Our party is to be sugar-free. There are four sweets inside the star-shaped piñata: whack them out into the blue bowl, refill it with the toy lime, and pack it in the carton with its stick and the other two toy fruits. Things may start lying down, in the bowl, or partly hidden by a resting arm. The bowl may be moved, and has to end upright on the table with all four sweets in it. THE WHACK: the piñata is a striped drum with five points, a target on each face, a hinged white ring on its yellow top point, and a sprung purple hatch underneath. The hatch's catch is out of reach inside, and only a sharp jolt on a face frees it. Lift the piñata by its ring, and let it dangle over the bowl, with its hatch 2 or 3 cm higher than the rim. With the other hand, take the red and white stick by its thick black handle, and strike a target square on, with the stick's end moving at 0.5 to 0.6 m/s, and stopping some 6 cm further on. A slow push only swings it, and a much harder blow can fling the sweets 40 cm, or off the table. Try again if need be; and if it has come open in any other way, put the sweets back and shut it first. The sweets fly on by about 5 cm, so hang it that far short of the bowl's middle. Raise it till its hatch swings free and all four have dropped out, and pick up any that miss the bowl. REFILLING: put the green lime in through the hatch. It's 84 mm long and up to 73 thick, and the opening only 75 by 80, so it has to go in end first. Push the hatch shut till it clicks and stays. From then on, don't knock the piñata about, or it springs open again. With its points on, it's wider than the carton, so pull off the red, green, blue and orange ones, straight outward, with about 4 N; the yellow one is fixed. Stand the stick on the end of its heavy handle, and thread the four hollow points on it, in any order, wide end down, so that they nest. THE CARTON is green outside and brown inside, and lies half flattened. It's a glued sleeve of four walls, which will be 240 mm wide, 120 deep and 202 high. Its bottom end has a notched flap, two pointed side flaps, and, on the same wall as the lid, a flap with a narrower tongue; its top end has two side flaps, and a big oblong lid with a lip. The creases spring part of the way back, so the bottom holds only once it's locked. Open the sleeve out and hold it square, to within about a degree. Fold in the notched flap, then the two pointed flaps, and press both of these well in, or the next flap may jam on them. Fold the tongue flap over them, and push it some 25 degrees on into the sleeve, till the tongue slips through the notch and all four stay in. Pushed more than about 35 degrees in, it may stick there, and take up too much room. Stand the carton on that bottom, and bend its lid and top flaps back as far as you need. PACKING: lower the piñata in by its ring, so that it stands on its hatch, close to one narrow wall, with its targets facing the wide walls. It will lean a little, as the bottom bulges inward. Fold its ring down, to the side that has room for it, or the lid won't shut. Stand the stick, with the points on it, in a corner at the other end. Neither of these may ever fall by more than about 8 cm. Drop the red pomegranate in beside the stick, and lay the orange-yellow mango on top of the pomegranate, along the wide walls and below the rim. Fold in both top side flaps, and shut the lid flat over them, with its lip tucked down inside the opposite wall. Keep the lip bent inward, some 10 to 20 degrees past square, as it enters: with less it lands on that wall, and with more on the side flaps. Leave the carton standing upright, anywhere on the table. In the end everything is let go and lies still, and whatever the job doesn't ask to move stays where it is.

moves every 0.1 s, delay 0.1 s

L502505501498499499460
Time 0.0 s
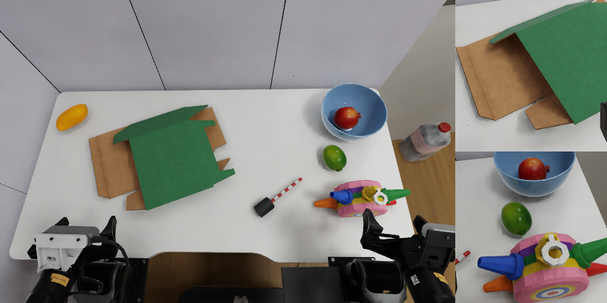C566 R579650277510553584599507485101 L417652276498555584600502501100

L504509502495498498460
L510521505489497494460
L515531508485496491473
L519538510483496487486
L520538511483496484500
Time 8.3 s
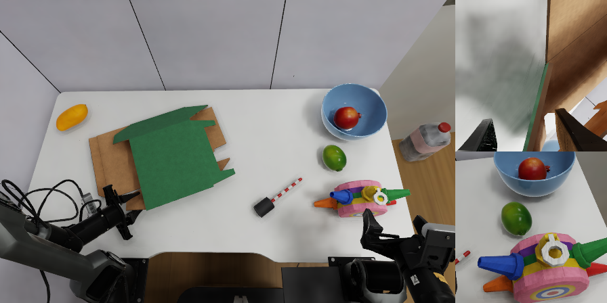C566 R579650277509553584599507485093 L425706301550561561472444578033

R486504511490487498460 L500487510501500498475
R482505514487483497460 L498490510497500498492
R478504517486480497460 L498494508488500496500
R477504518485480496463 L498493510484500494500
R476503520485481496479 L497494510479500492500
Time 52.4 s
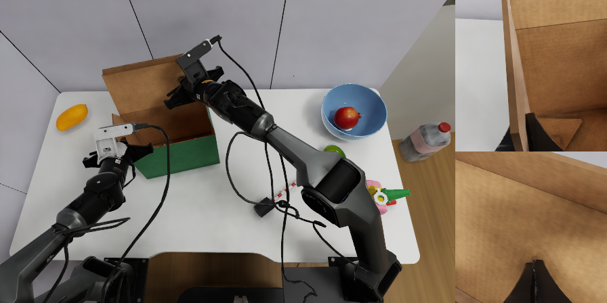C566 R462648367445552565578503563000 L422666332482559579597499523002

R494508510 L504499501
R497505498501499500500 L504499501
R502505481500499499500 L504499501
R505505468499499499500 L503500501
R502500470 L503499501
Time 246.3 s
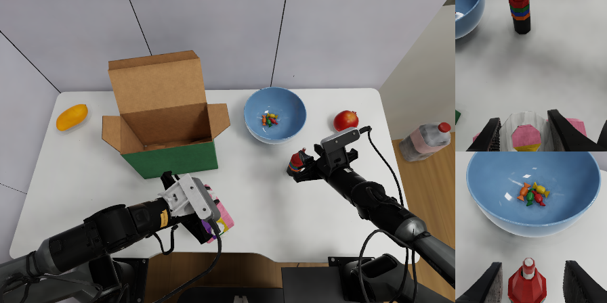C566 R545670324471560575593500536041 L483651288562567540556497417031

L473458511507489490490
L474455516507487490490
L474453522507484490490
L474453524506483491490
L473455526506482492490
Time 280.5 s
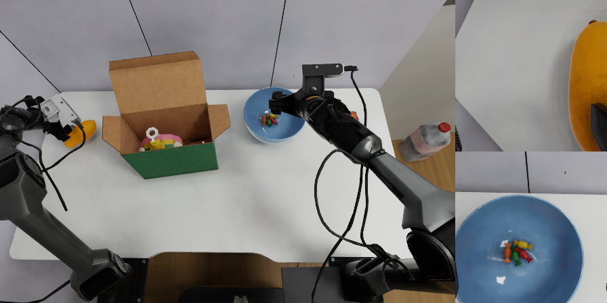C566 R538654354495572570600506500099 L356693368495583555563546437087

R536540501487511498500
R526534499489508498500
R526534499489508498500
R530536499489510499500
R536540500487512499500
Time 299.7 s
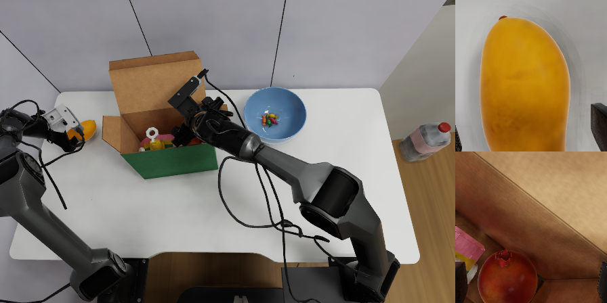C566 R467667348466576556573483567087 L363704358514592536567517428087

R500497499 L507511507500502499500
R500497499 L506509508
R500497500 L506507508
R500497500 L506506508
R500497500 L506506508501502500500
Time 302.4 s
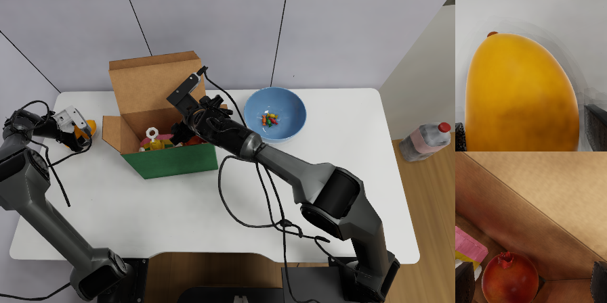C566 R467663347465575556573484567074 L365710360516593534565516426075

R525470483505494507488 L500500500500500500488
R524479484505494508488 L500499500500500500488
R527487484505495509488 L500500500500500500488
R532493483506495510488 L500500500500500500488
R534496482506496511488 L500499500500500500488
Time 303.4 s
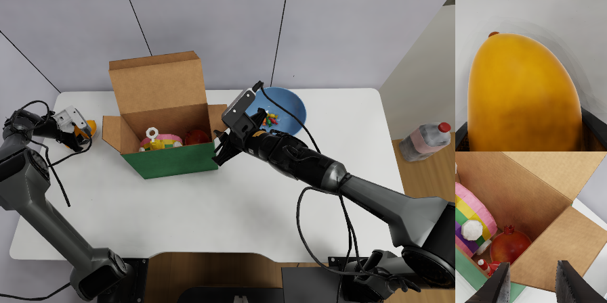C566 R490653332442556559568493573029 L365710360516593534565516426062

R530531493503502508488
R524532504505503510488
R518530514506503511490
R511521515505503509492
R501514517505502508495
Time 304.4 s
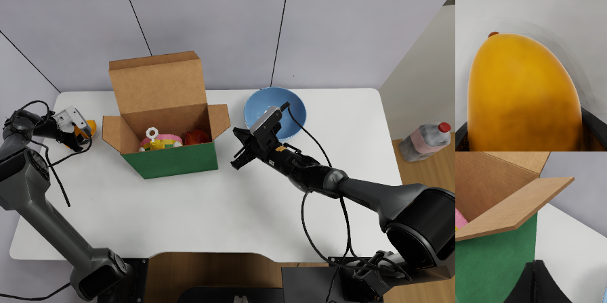C566 R497665338434533567571500570000 L365710360516593534565516426062

R498503511503501503500
R497503510503501503500
R497503510503501502500
R497502511503501502500
R499503509
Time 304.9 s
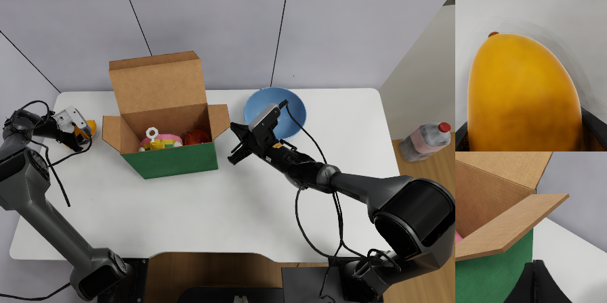C566 R495665341432527569571501570000 L365710360516593534565516426062

R500504506
R502504504
R503505504
R503505504
R502505503
R502505503
R502505503
R502505503
R502505503
R502505503
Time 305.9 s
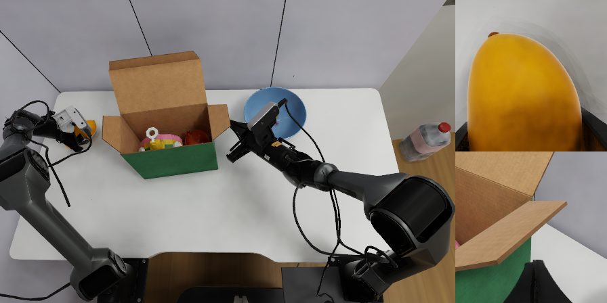C566 R494664343432525569572501570000 L365710360516593534565516426062

R502504502
R501502502
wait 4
L500494500
L500489500
L504474499
L506460498501500501500
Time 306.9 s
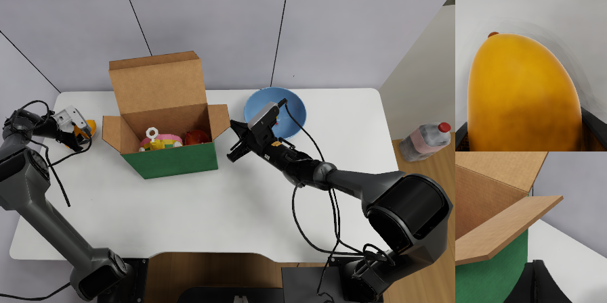C566 R495665343433525570572500569000 L365709361516592535566516426062

L514445496503501502500
L519438494504501503500
L525437492504502503500
L528439490504501503500
L528440488505501503500
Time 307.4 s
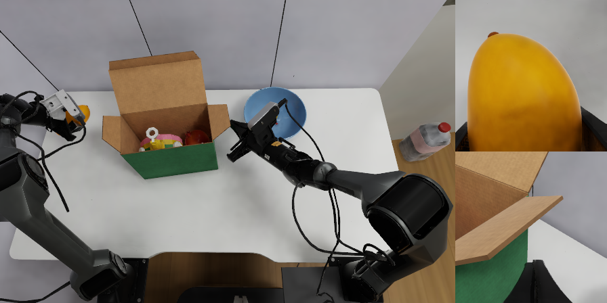C566 R495665343433525570572500569000 L371686362513590542564525427062

L528440488505501504500
L528440488506502504500
L528440489507502505500
L530441488508502504500
L531442488508502504500
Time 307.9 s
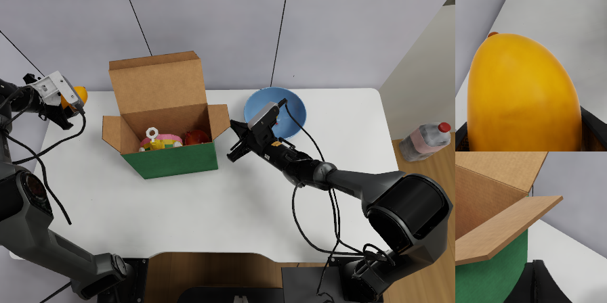C566 R495665343433525570572500569000 L383659360509585552559537429062

L535446487508503503500
L539449487507504503500
L540461488506505502500
L540471488503506501500
L537478489502506501500
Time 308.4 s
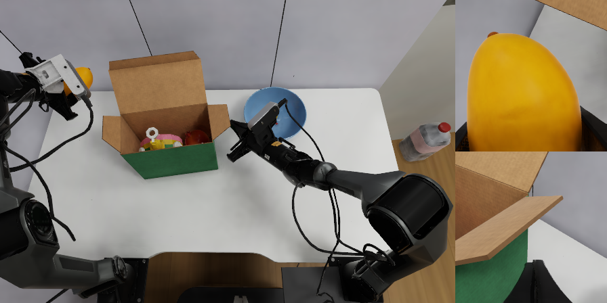C566 R495665343433525570572500569000 L399638357510578562553548430062

L539488488500506500500
L540493488499507499500
L541497487498508499500
L527500490497505500500
L527504490496505500500
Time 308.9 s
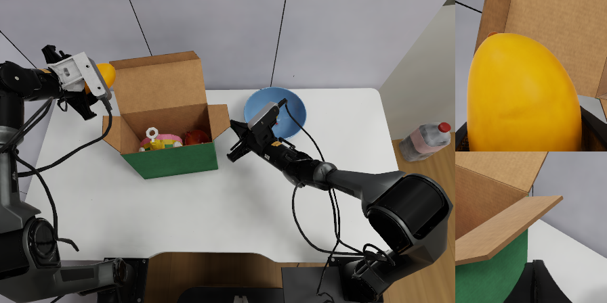C566 R495665343433525570572500569000 L416632354518577561544549425062

L530507489495506499500
L538509488495507499500
L527507490496505499500
L526510490495505500500
L529513489493506500500
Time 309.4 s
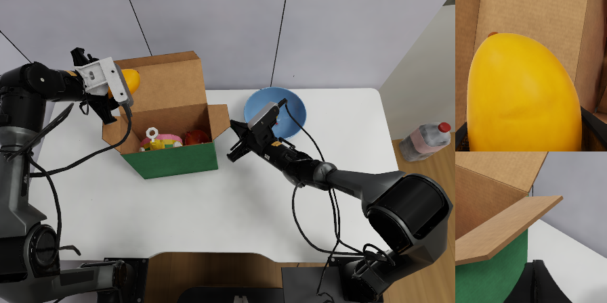C566 R495665343433525570572500569000 L430634351525579556537545419062

L536517488492508500500
L525514491493505500500
L523520492492505501500
L525524492490505501500
L532528491489507501500
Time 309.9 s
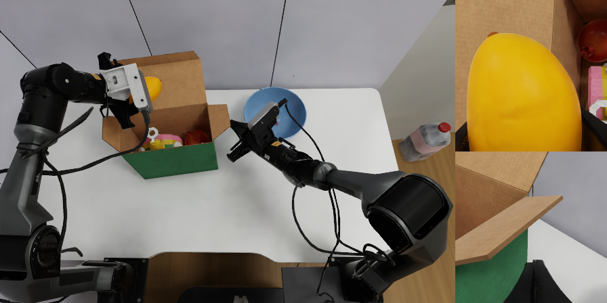C566 R495665343433525570572500569000 L442638348531582548529540413062

L522523492491504501500
L519521493492504502500
L517520493492503502500
L517520493492503502500
L515518494493503502500
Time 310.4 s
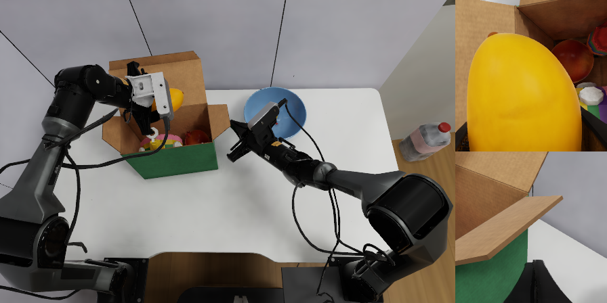C566 R495665343433525570572500569000 L454646346535586536521530407062

L511515495495502502500
L507511496496502502500
L505510497496501502500
L504510497496501502500
L505509497496501502500
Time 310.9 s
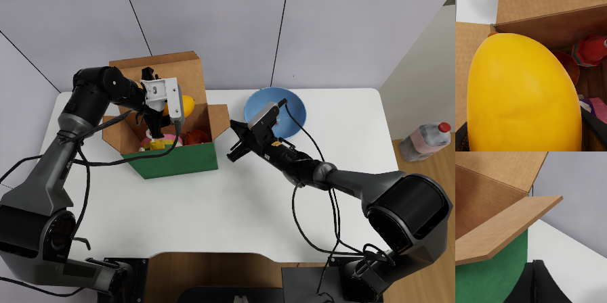C566 R495665343433525570572500569000 L459650344535589530517525405062

L505507497497501502500
L505506498497501502500
L503505499
L500503499
L498502499
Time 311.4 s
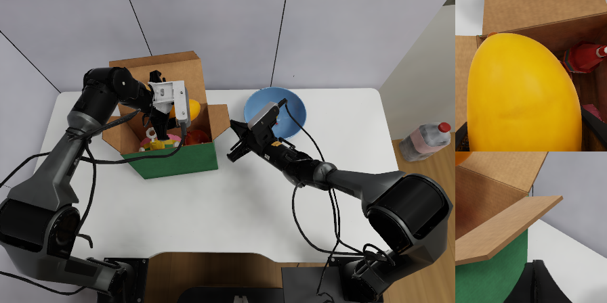C566 R495665343433525570572500569000 L462653343536590526515523404062

L497501500
L497501500
L497501500
L497501499
L497501499
L498501500
L498501500
L498501499
L498500499
L498500499
L498500499
L498500500
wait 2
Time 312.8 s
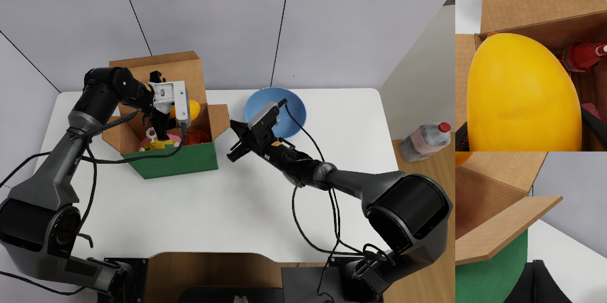C566 R495665343433525570572500569000 L462653343535590526515522404062

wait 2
L499504500
L500507500
L502514500
L503521500
L504526501
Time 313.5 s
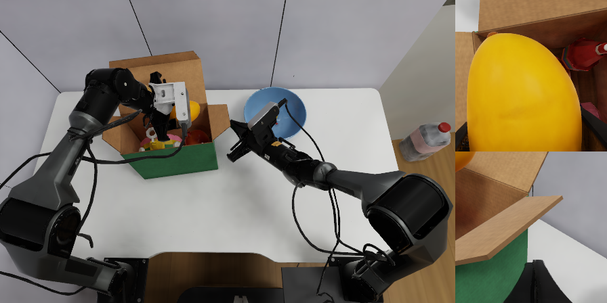C566 R495665343433525570572500569000 L462655343534590526515522404062

L504528502
L505528502
L505528502
L506527501499501500500
L506524500
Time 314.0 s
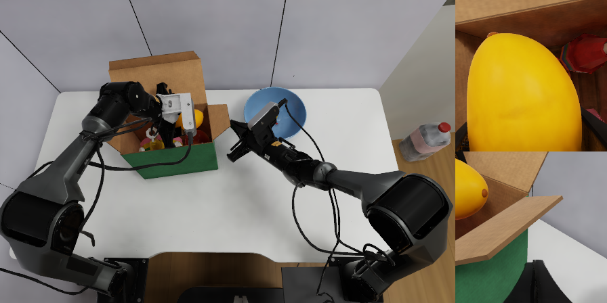C566 R495665343433525570572500569000 L462665344533591525515521404062

L505519500
L504516500498501499500
L504514500
L504513499498501500500
L503512499498501500500
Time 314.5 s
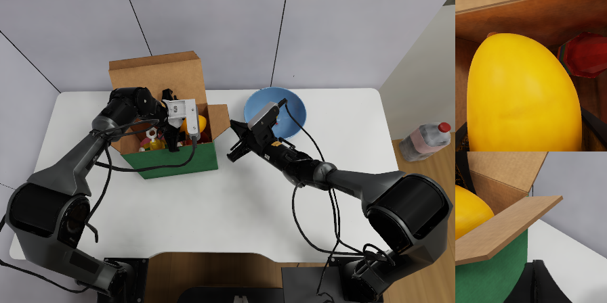C566 R495665343433525570572500569000 L464672344532592523514519403062

L503510499
L502510499498501500500
L503510499
L503508500
L503505500
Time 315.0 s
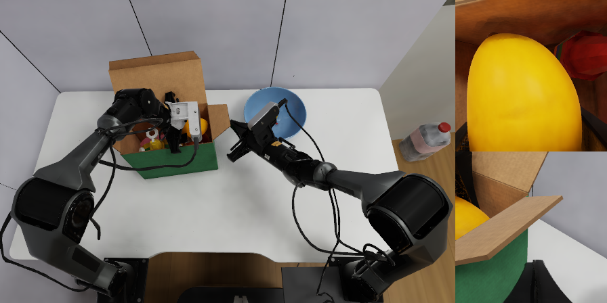C566 R495665343433525570572500569000 L464676344531593520514516402062

L502503500
L502502499
L502502499
L502502499
L502502499
L502502499
L501501499
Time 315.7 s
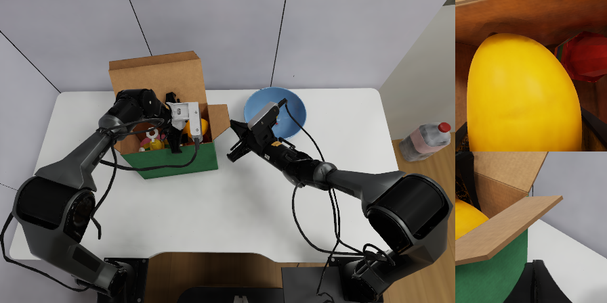C566 R495665343433525570572500569000 L464676344532593520513516402062

hold
hold
L500500500499500500514
L500500500499500500511
L500500500499500500506
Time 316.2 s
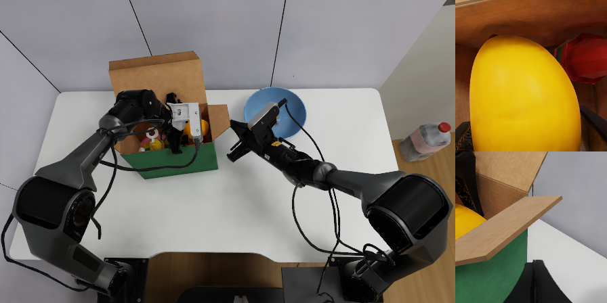C566 R495665343433525570572500569000 L465677343532593520513516402068

hold
hold
hold
hold
L500496500
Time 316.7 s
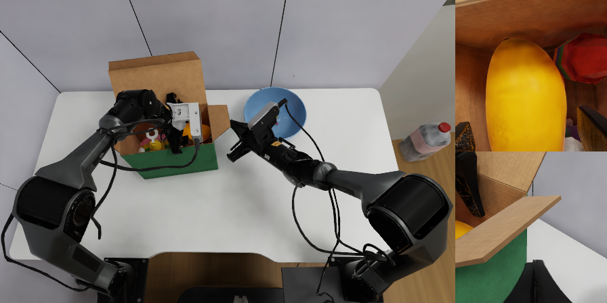C566 R495665343433525570572500569000 L465677344532593520513516402069

L500492499500500499500
L500481499
L500471499502499499500
L500461500503499499500
L499458499503498499500
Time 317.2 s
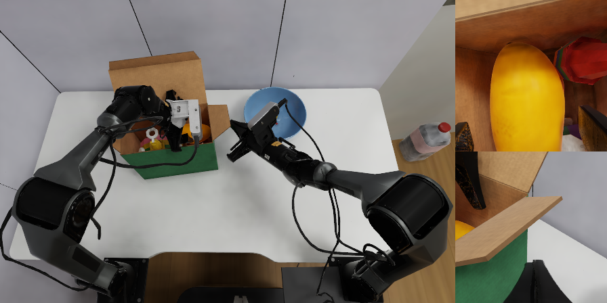C566 R495665343433525570572500569000 L465672344533592519513516402071

L498460499503499500500
L497463499503499500500
L497470499
L497477499
L496486499
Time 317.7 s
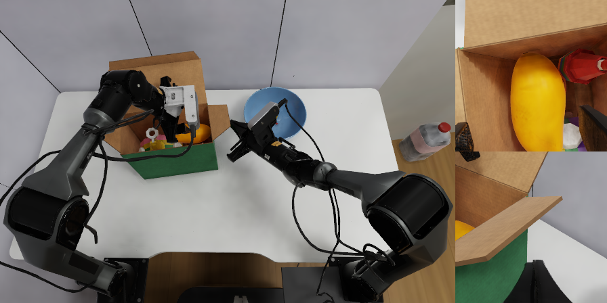C566 R495665343433525570572500569000 L466659344535591522514518403071

L496492499
L496495499
L497495500
L496495500
L497495500
L497495500
L497495500
L497495500
L497495500
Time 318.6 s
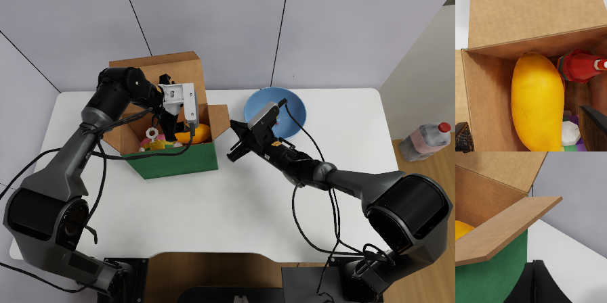C566 R495665343433525570572500569000 L465657343534591521514518403071

L497496500
L498497500
hold
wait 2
L494495498501497499494
L488491496502495498494
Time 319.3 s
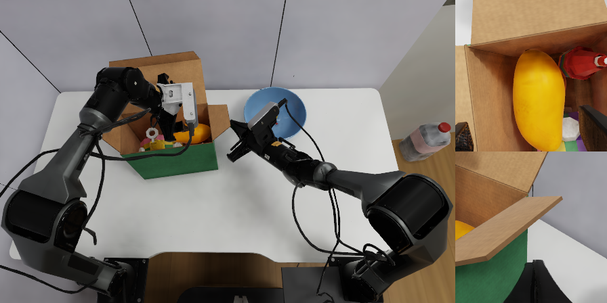C566 R495665343433525570572500569000 L465656343534591523514519403071

L476485492503490496488
L468483489504486494488
L470485491504486493488
L469486492504484492489
L466487493504483492493
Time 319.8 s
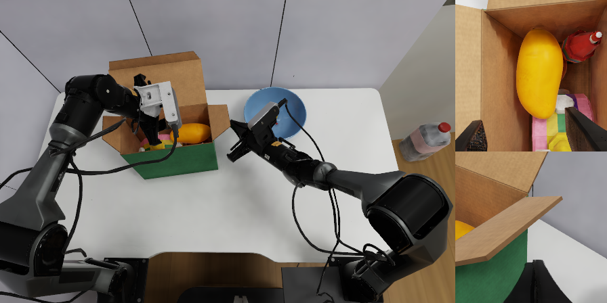C566 R495665343433525570572500569000 L455649339534588532528523407051

L470490495503485493500
L468492496503483493500
L464495497503481492500
L469497498502484493500
L467499500502483493500
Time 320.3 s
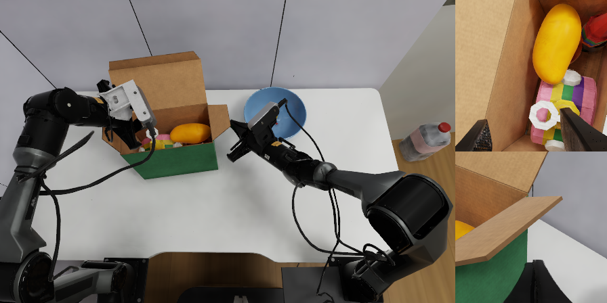C566 R495665343433525570572500569000 L441644336532584544550525417047

L464500500502481493500
L470501501501484494500
L468502501501483494500
L463503502502482493500
L470503502502484494500
